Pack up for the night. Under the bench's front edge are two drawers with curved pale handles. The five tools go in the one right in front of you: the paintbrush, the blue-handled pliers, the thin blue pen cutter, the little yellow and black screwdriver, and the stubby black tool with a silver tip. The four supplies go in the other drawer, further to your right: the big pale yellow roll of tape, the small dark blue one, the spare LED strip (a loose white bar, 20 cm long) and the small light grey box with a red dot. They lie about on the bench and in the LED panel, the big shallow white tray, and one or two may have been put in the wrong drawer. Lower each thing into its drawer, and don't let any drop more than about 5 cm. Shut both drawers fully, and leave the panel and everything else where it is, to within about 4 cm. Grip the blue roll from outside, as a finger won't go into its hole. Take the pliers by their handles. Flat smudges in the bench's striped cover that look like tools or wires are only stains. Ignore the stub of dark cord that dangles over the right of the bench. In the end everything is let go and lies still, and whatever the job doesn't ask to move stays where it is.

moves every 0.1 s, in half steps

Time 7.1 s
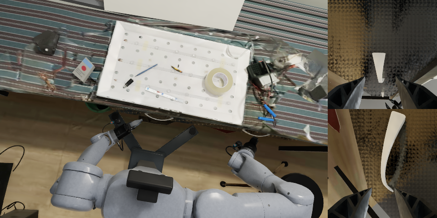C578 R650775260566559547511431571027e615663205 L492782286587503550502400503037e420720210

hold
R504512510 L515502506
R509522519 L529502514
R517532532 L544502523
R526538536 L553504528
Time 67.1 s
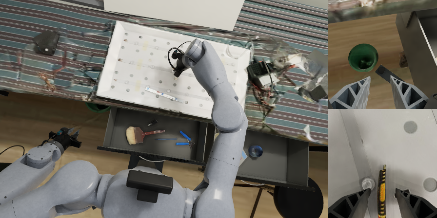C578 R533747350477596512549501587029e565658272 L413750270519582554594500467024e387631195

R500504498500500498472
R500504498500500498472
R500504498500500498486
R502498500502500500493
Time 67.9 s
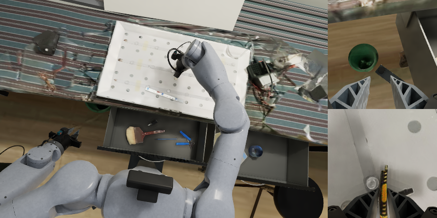C578 R533745349477597512548501588008e567656271 L413750270519582554594500467024e387631195

R507448503
R507448503
R505468503
R501484504
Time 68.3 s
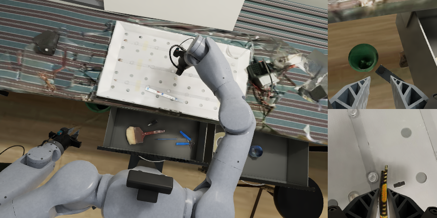C578 R534738349477597513548500588008e569652270 L413750270519582554594500467024e387631195

R498494500
R500494502
R501494504
R501494504
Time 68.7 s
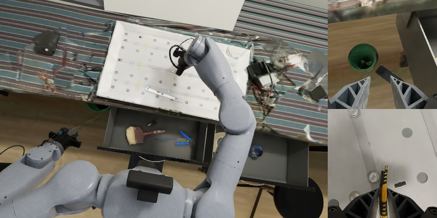C578 R534738349477597512548500588008e569651270 L413750270519582554594500467024e387631195

R500494502
hold
hold
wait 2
R489496486504498499494
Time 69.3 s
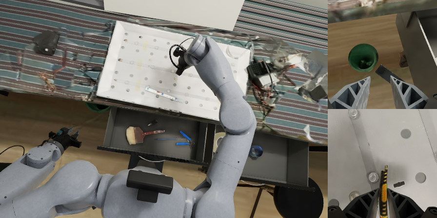C578 R534738349477597513548500588008e569651270 L413750270519582554594500467024e387631195

R483490468508498501494
R468482440511496502494
R461478423514494502494
R447478401514492502494
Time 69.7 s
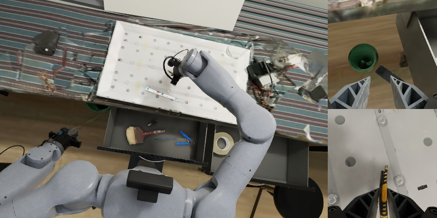C578 R528735339477595521546492588008e581646264 L413750270519582554594500467024e387631195

R441480388514494502494
R436484383515494504494
R433490379514494502494e536496470
R433502377512494500494e516496485
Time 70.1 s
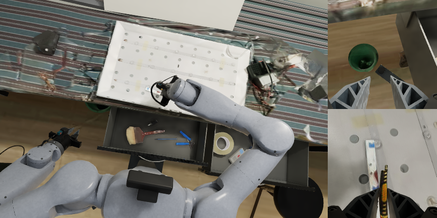C578 R513732314476591533544480588008e592647256 L413750270519582554594500467024e387631195

R432504384514494498494
R431526392512494498494
R427546392510494498494e458524537
R428574407510494498494e434538554
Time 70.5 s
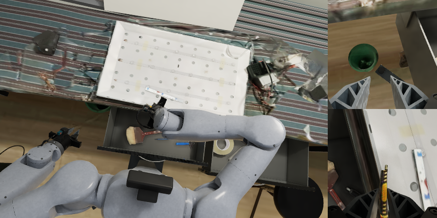C578 R502735297477588542544471585008e589650259 L413750270519582554594500467024e387631195

R434594422509492494494
R438614433505494495494
R438622445505494495494
R445628462503494495494
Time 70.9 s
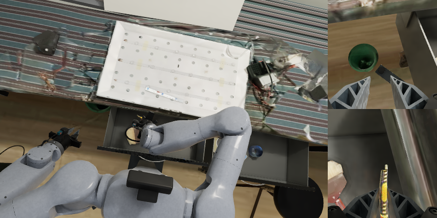C578 R490756286480585549540462583008e573666268 L413750270519582554594500467024e387631195

R446632470501494496494
R454632489499496496494
R456630501497496496494
R465618524491494495494
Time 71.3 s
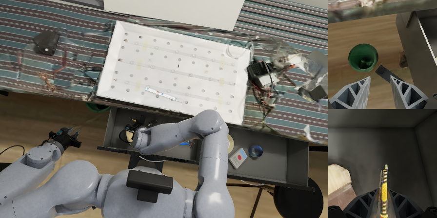C578 R481782285480585549536460584008e558683268 L413750270519582554594500467024e387631195

R470610537487492494494
R479586544493496495494
R483572529496498499494
R488558514
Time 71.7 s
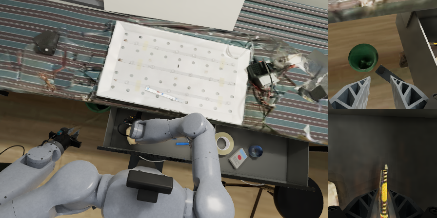C578 R477801292481589541532466588008e547689266 L413750270519582554594500467024e387631195

R493546509
R494526501500500500518
R495508497500500500518
R495502497500498500513
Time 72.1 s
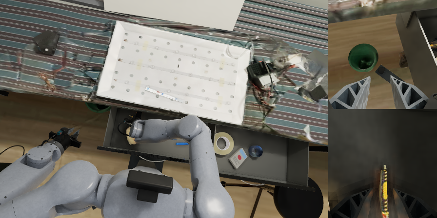C578 R476807294481589541532466588023e543693264 L413750270519582554594500467024e387631195

hold
Re505508495
Re505508495
R502502498
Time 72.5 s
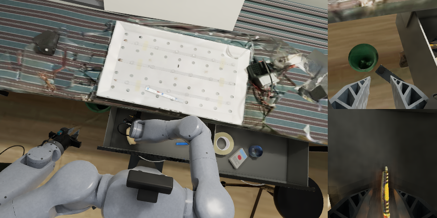C578 R476807293481589541532466589025e544694264 L413750270519582554594500467024e387631195

hold
hold
hold
R505482493
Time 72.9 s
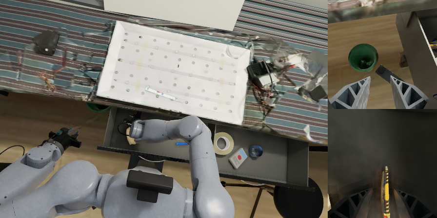C578 R476806293481589541531466589025e545693264 L413750270519582554594500467024e387631195

R508464485
R514436471502502502500
R518414463507504505500
R527396457505502507512
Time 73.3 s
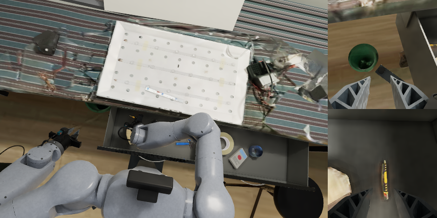C578 R479792286480587544534464587028e554687266 L413750270519582554594500467024e387631195

R536384458503502506512
R542374475501502506506
R544372485497500507500e592432495
R553370501495500507500e597420486
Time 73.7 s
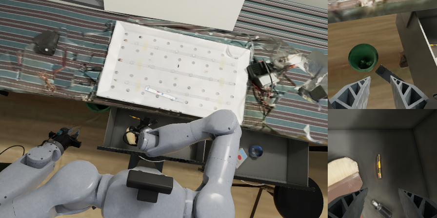C578 R487768280476588542535467588036e571674266 L413750270519582554594500467024e387631195

R556372509493500507500
R561374528493500507500 L507516491505500503500
R565376540491500508500 L511532480507498505500
R575392563491500506500 L527554457509496507476
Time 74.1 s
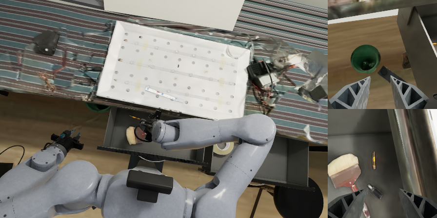C578 R499744283471590532534478592036e589655259 L414754268515580558595506468017e385635198

R580408578491500508500 L536568445514496512476
R587438599491502508500e545422442 L553576416516496510490
R592462613489502508500e522440462 L560576399520496509500
R583484608487500506500 L564564396518502501500e485624533
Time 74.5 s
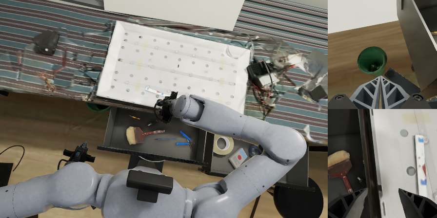C578 R514734300464591521533491594036e597641250 L422767254506572569595517474000e379651206

R573498595487500506500 L565550402524510496500e517604441
R550510567488500504500 L585538415526514484500e534584397
R534514547492500503500 L605528434520514472500e544572397
R513512520 L588506471510512474500
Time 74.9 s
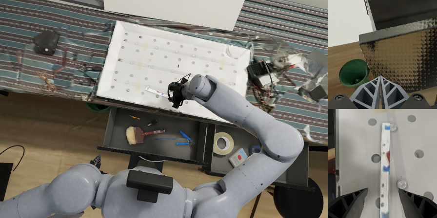C578 R523735312460591514532499595036e595641251 L437772240521560577593511466000e383665194

R505506507 L568488495502512477500
L544482511497512484500
L524484522497508492500
L513490530
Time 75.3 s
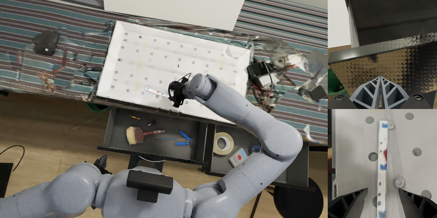C578 R524735313460591514532500595036e595641252 L447770242533558575591500459000e382666197

L509496531
L509498543
L509498553
L512492575
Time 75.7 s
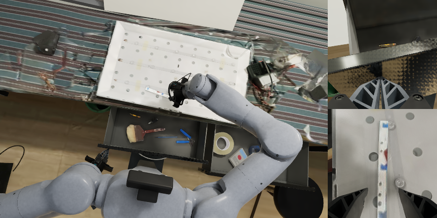C578 R524735313460591514532500595036e595641252 L449770247533559573591500459000e381667200

L514492587
L517490601e502522510
L518490611e503528508
L518488619506498499500
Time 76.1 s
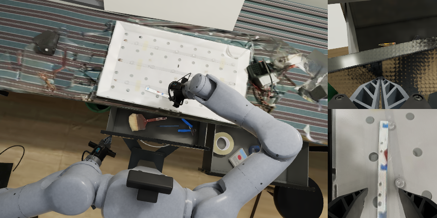C578 R524735313460591514532500595036e595641252 L452771267533560573591500459000e382672203

L518488621506498499500
L517488617506500497500
L517486613506500497500
L514488597506500499500e517548507
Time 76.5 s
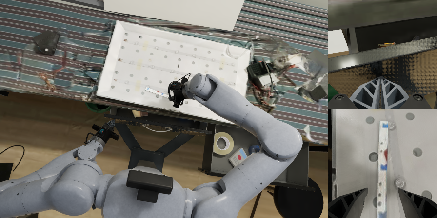C578 R524735313460591514532500595036e595641252 L455771288534559573591499458000e383681207

L512488585506498499500e519546505
L509492567
L507492558
L506494537
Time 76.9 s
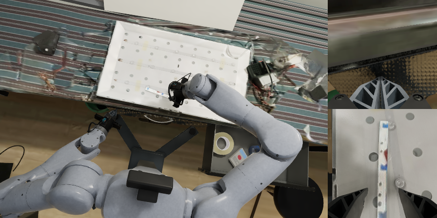C578 R524735313460591514532500595036e595641252 L457770299534558574591499459000e386687209

L504494526
L503498516
L502498514
L502498510
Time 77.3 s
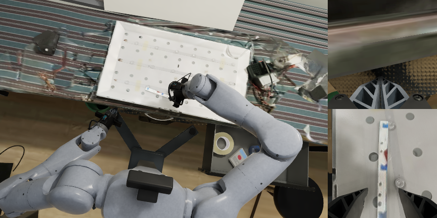C578 R524735313460591514532500595036e595641252 L457770302534558574591499459000e387689210

L501494508
L501494508
L499494508
L499494508
L499494508
L499494508
L499494508
R490516502 L492482491504500499540
R482532503 L486472476504500499540
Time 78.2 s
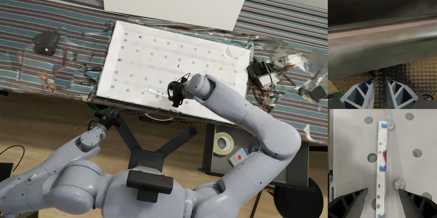C578 R523737313460591514532499595036e594642253 L457768301534557575591499459021e385686210

R478540502 L477464449500500502540
R480542503 L474458429498500502540
R484534503 L479468435498502500534
R488526500 L483480448496502501518
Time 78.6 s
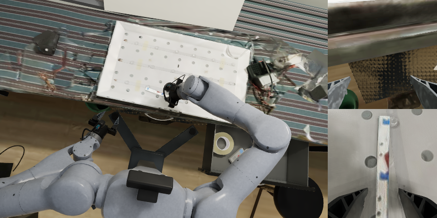C578 R520744314460591514532499595036e591646256 L453760291534556575591500459073e380673209

R492516501 L489490471498500500505
R494512501 L498498488
R496506501
hold
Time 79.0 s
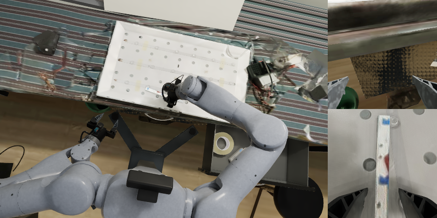C578 R518746314460591514532499595036e590647258 L451759288534557575591500459077e379669209

R500504498
R502504498
R502504498
R502504498
R502504498
R502504498
R502504498498500500465
R502502498498500500465
R504502499500500498479
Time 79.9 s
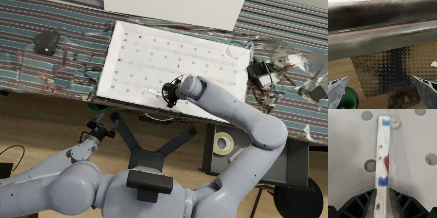C578 R518746314459590513532500595014e590647258 L451759287534557575591500459077e379669209

R504502499500500498488
R504502499500500498488
R504502499500500498488
R508482499
R512464498
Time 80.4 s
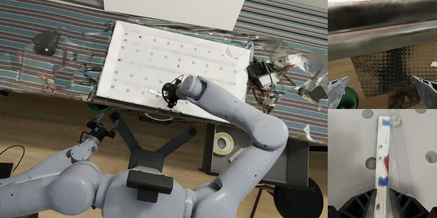C578 R519745314461591513532500595014e591646257 L451759287534557575591500459077e379669209

R510452500
R506452501
R502468502
R500484502
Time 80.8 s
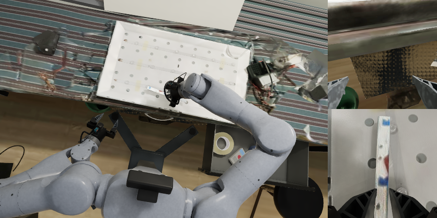C578 R520738314461591513532500595014e592643255 L451759287534557575591500459077e379669209

R500494500
R498496500
R498496500
R498496500
R498496500
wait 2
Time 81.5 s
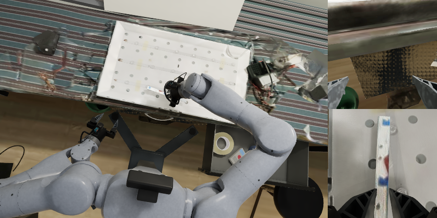C578 R520738314460591513532500595014e593642254 L451759287534557575591500459077e379669209

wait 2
R516492489492502503490
R533486476487502504490
R565480463480504503490
R587478449475504506490
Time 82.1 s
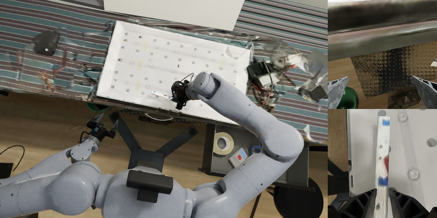C578 R528735306457590501532514594014e597640249 L451759287534557575591500459077e379669209

R605480438475508508490
R614486428475510510490
R617492422476512512490
R617498422478514512490
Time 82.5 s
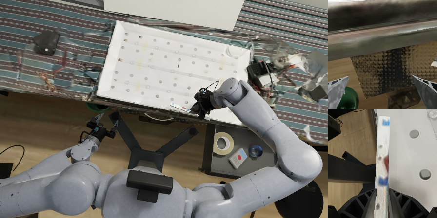C578 R550732289450585486534534587014e607640235 L451759287534557575591500459077e379669209

R617504422480518511490
R615506422480520511490
R615514422480522511490
R615522424479524510490
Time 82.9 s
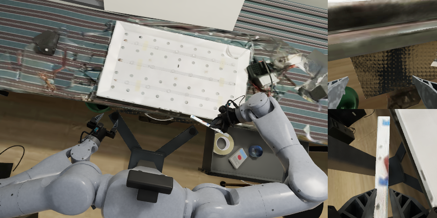C578 R573734272441578480541551576014e613644219 L451759287534557575591500459077e379669209

R613536425481528507490
R614544427483530507490
R610556429483534505490
R610570431482538501490
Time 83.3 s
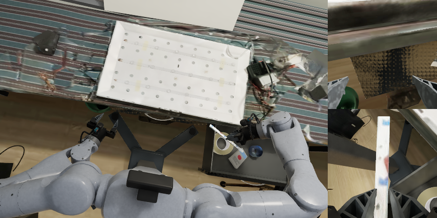C578 R596742259433573485553561558014e615651211 L451759287534557575591500459077e379669209

R605584438483546497490
R604596444484550490490
R598606453485556484490
R591612465484562478490
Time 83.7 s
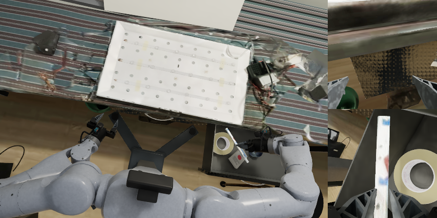C578 R614758252435576504572561532014e615657211 L451759287534557575591500459078e379669209

R579610477486562474490
R572606484487562472490
R560594494489560469490
R554586497489558467490
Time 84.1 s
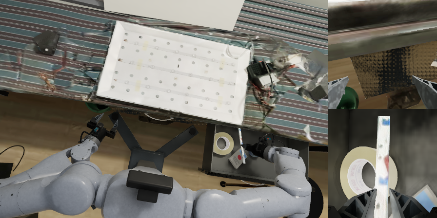C578 R632782253464590526590541483014e615663210 L451759287534557575591500459078e379669209

R541570505494558466490
R535560504494556463490
R523544504498554462490
R517534507502552463490
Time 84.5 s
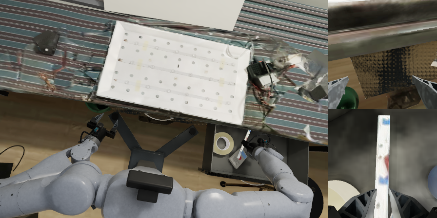C578 R642793255506595531582514444014e615663207 L451759287534557575591500459078e379669209

R508528501501544469490
R504526497500534474490
R500528500501522482490
R496532501500512490490
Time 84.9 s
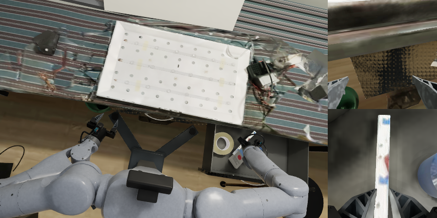C578 R644797256528591529568503427014e615665210 L451759287534557575591500459078e379669209

R500532500497506494490
R502532500497502496490
R504530501
R502530500
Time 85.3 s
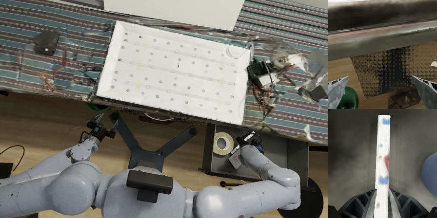C578 R645803256531591528565501424014e613671215 L451759287534557575591500459078e379669209

R502518500500500498518
R500506500500500498518
R502502498498500500513
hold
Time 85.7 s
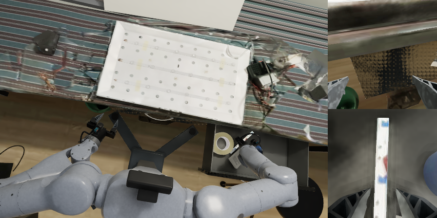C578 R645805256532591527565500424030e613672217 L451759287534557575591500459078e379669209

hold
hold
hold
R495482497500498500500
R488462490498496500500
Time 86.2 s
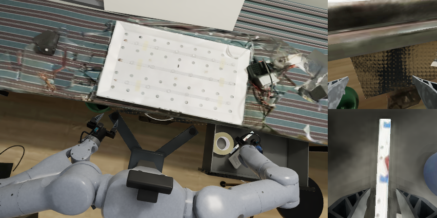C578 R644803256531591527567499425030e613670215 L451759287534557575591500459078e379669209

R486450490493484509500
R487446496489474518500
R497426496492464524500
R495412495493456530500
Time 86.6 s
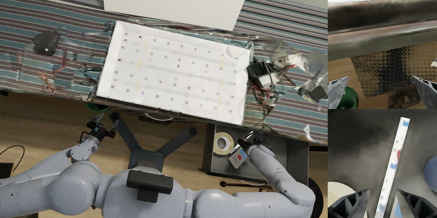C578 R639791253509597524584505445030e616662205 L451759287534557575591500459078e379669209

R510420488501462532471
R517436493510464537471
R524464488512470537485
R523486492508482521500
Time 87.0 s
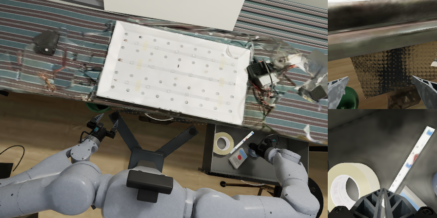C578 R640779253477593530589532469000e616661202 L451759287534557575591500459078e379669209

R522502484503480520500
R507500491506482521500
R503500479509484515500
R487484484524488522500
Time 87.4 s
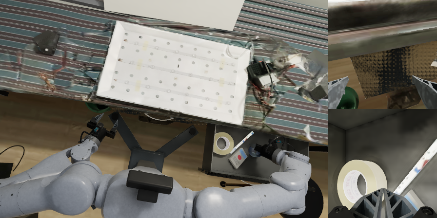C578 R641775254459583537585550484000e614667211 L451759287534557575591500459078e379669209

R480468455534500509500
R482484450518504497500
R470450456530514499500
R461432436544514487500
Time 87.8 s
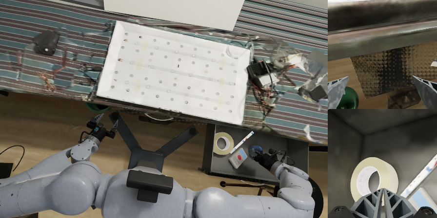C578 R636771247459576551586551493000e615662200 L451759287534557575591500459078e379669209

R455420400548518482500
R462418393543518477500
R463428385534514472500
R461444377523510470500e424444397
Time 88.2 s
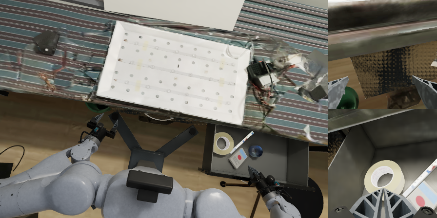C578 R626754223479561577595532501000e602650162 L451759287534557575591500459078e379669209

R461460373513508469500e428446421
R462492391502504473500
R467514412496504476500
R471544450492500477500
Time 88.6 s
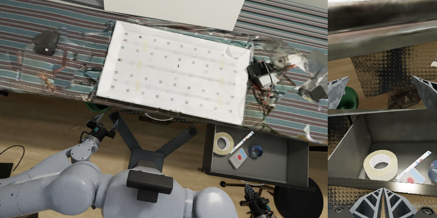C578 R619754204493562578599511500000e592644151 L451759287534557575591500459078e379669209

R475568472490498477500
R481560507493496485500e494538489
R490550524494496491500e494536491
R502524534499500494500
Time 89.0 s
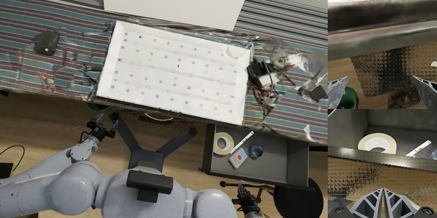C578 R617765203499567574600500502000e592649150 L451759287534557575591500459078e379669209

R502510534
R503502542
R506500548
R507496566
